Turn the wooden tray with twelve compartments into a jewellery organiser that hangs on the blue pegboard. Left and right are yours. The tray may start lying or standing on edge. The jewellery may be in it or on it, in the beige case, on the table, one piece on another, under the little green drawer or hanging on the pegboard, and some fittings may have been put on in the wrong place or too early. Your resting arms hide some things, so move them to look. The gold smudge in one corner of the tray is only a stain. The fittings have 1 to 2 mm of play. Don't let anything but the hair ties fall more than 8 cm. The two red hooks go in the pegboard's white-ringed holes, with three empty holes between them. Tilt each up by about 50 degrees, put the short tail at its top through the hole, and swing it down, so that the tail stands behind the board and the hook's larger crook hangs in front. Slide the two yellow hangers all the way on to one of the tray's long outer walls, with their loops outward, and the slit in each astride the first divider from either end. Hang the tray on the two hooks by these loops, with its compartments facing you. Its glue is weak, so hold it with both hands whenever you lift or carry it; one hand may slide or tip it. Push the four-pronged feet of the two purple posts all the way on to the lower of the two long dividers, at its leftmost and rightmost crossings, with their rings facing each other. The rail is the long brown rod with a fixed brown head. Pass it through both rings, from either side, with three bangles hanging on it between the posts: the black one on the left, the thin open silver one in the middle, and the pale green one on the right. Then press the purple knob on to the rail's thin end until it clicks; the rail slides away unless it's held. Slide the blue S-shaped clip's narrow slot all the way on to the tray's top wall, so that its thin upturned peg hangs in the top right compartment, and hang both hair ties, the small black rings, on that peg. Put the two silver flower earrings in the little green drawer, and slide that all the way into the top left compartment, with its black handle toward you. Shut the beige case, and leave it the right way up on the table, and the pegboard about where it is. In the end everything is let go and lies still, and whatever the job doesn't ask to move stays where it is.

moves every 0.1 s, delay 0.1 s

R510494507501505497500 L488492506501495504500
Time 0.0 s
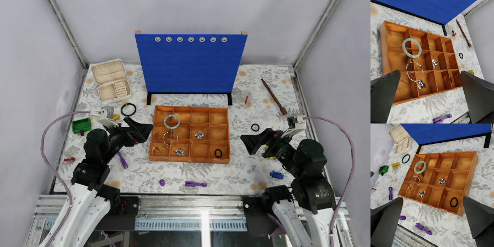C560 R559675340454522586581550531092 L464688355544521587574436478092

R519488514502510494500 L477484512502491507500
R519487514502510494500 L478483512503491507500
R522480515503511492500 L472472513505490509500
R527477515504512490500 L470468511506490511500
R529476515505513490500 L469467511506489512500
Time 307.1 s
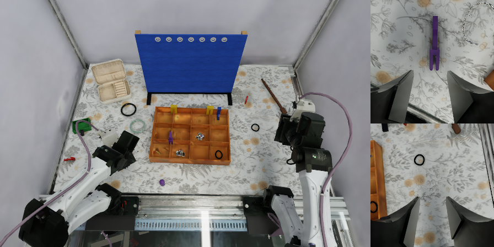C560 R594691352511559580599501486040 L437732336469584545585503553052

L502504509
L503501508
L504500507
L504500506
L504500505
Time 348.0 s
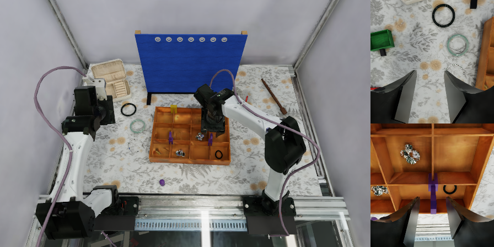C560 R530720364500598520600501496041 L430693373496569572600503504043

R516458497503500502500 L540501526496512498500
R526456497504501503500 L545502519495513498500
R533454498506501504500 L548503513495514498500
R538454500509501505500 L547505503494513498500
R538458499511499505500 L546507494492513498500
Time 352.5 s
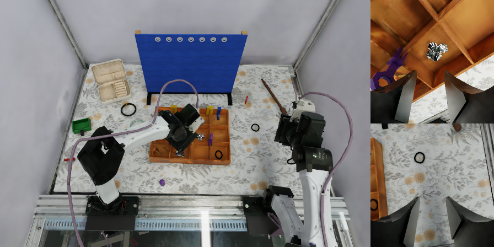C560 R594691352511561579599501486041 L497729352519596522571502430043

R500498504 L499503488496501502500
R500498503 L499503488496501502500
R500499503 L499503488496501502500
R500499503 L499503488495500502500
R500499503 L499503488495500502500
R500499502 L498503489496500502500
R500499502 L497503490496500502500
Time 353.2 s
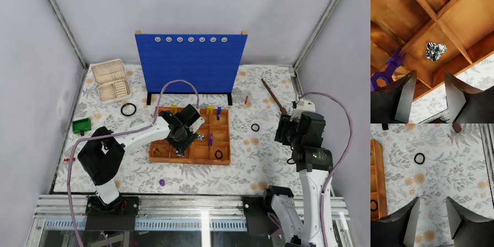C560 R594691352511560579599501486041 L497729352519596522571502429043

R500499502 L497503490496500502500
R500498502 L497503490496500502500
R500499502 L497503490496500502500
L497503490496500502500
L497503490496500502500
L497503490496500502500
L496503492496500502500
L497502495497500501500
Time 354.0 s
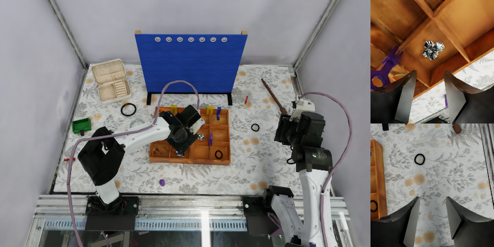C560 R594691352511560579599501486041 L498729350519596520571501429043

L497502497
L497502497
L497502498
L497501498
L498501499
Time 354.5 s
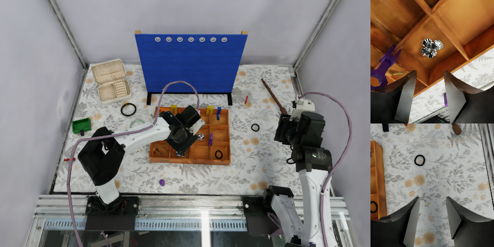C560 R594691353511559580599500486041 L497729350519596519571500429043

L498501499
L499508500
L501514502
L501515502
L504516504500499501500
L506512505
L507510507
L506510507
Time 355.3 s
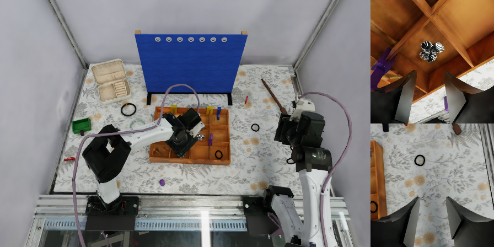C560 R594691353511559580599500486041 L497735349516597516571500429043

L505507506
L504507505
L504507506
L504509505
L504507505
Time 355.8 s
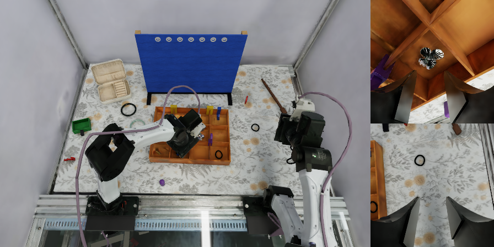C560 R594691353511559580599500486041 L498737350516597517571500430043

L503504504
L503501504
L503500504
L503501504
L502501504
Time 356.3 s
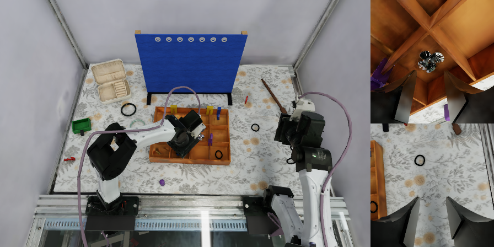C560 R594691353511559580599500486041 L498738350516597517571500430043

L502501503
L501501503
L501501503
L500501502
L500501502
L500501502
L500501502
L501501502
L501500502
L500500502
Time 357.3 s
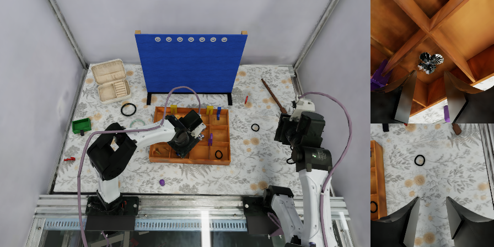C560 R594691353511559580599500486041 L499738351517597517571500430043

L500500502
L500500502
L500500502
L500500502
L500500502
L500500502
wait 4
L501502502
L502505503
L502506502
L502506503
L502506503
L502504502
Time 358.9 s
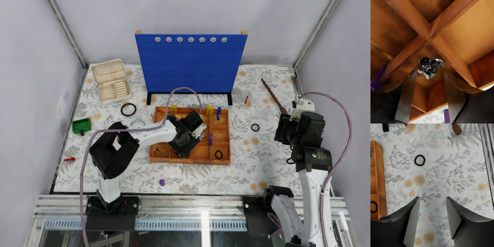C560 R594691353511559580599500486041 L500741351517597518571501430043

L501503501
hold
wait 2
L499503500
L499506500
L499509500
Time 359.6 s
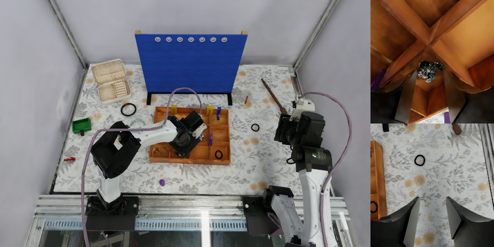C560 R594691353511559580599500486041 L500741352517597518571501430043

L499511500
L500511500
L501509500
L502508499
L502508499
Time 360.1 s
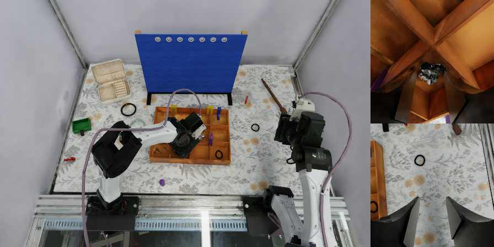C560 R594691353511559580599500486041 L499743352516597519571502430043

L502508499
L502508499
L502508499
L502508499
L502508499
L502508499498500499495
L502508499498500499495
L502507499498500499494
L501507500499500500494
L500507500499500500494
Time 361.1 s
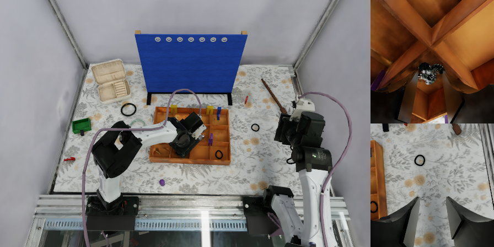C560 R594691353511559580599500486041 L500743352517597518571501430038

L500507501499500500494
L500507501499500500495
L500507501499500500495
L500507501499500500507
L500507501
L500507501
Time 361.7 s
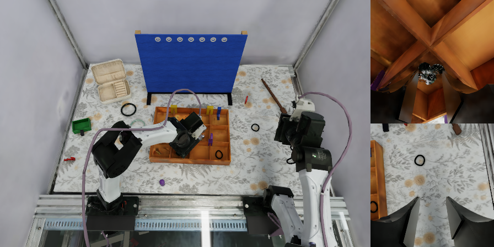C560 R594691353511559580599500486041 L500743352517597518571501430037

L500507501
L500507501
L500507501
L500507501
L500507501
L500504501
L500500501
hold
L500499501
hold
L500498501
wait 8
L500497501
L500496501
L500487501
L501477502
L501458502
L500442503
L491429498501499499500
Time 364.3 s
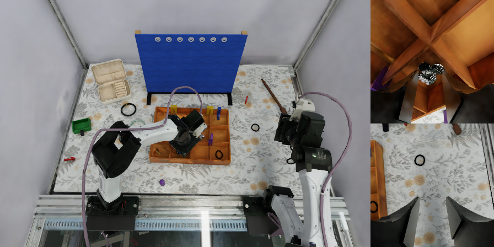C560 R594691353511560580599500486041 L501737353516597517571501430037

L481420492
L467421482501498499500
L457426478
L447438471500497500500
L442446466499497501500
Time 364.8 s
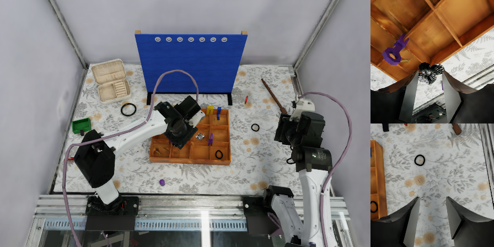C560 R594691353511560580599500486041 L494711349519596521574500432037

L444460465500498501500
L446474464499498502500
L448487465498499503500
L450495467498498503500
L451498468499497502500
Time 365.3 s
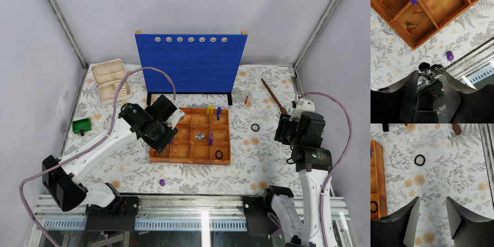C560 R594691353511560580599500486041 L477699338520595524577500436037

L451500468499497501500
L465500477
L465503479500497502500
L464507479499496502500
L456511475499493502500
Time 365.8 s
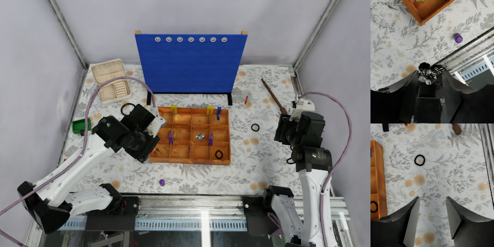C560 R594691353511560580599500486041 L464700330520594526581500441037

L465506480500495501500
L465507483500492501500
L463511485500489502500
L462513486499487502500
L462511487499485502500
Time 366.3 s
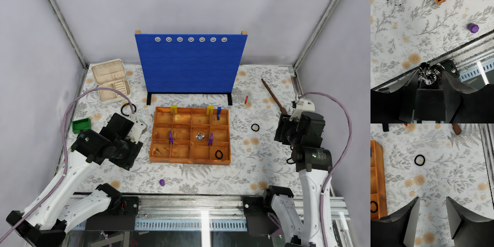C560 R594691353511560580599500486041 L449703324515594531590500456037

L464507491500484502500
L464505496499481502500
L465505498498480502500
L466499505497480501500
L467495510497481500500
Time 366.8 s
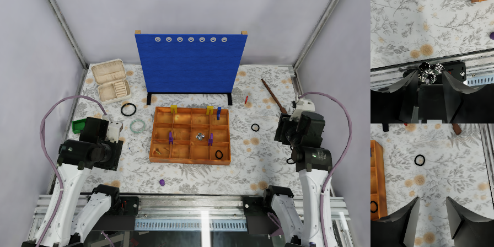C560 R594691353511560580599500486041 L435703325502593538599503486037

L469490519497485499500
L471484528499489499500
L474480533502492499500
L474481537504494499500
L474483539504495499500
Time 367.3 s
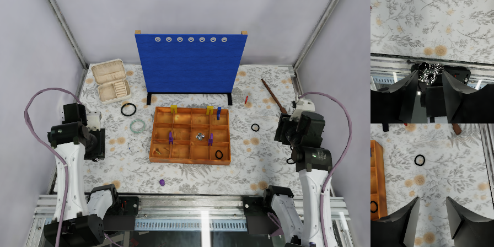C560 R594691353511560580599500486041 L422701333495596528599503510037

L474484541504496500500
L483486531505499500500
L483489532505500500500
L480491533505500500500
L475491540504499499500
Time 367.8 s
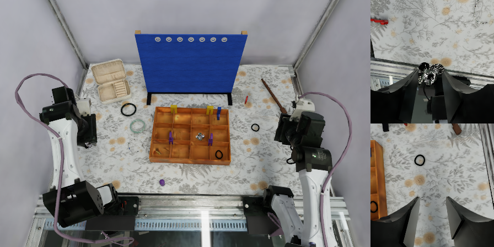C560 R594691353511560580599500486041 L414698344493596527599503517037

L481492533504500499500
L482495533504500499500
L481496533505501500500
L476497540504500500500
L473503543504500499500
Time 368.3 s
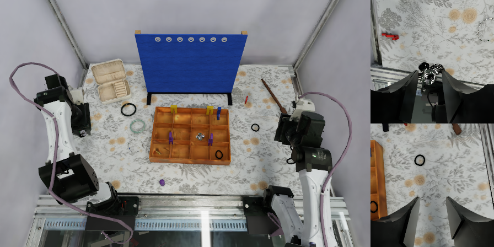C560 R594691353511560580599500486041 L406700356492597525598502520037

L473506543504500499500
L473508541504500499500
L473510540504500500500
L473512539505500500500
L473515537504500500500
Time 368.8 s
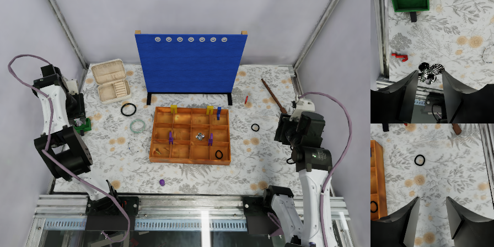C560 R594691353511560580599500486041 L396707371493597522597502523037

L473519534504500500500
L473521534505500500500
L474523532505501500500
L476525529505501500500
L478524526505501500500
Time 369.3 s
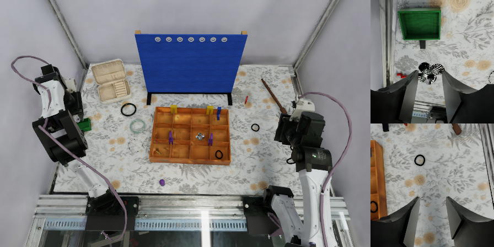C560 R594691353511560580599500486041 L387719380493598520597501526037

L482522522505501500500
L485517519506501500500
L488508516506502501500
L491506513506502500500
L494507509504502500500
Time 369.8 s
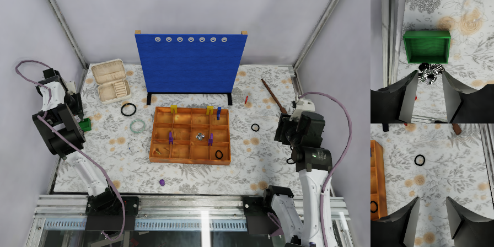C560 R594691353511560580599500486041 L383727385492597522596502527037

L495510506503502499500
L496512503502502499500
L497512501
L498512500
L497511500
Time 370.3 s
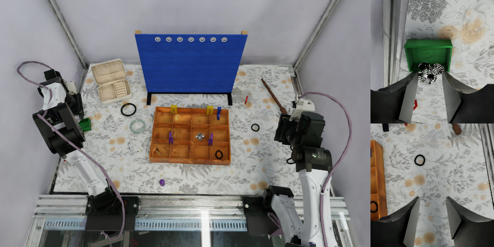C560 R594691353511560580599500486041 L382731387492597523596502527037

L497511500
L498508500
L498506500
L498503499
L499503499
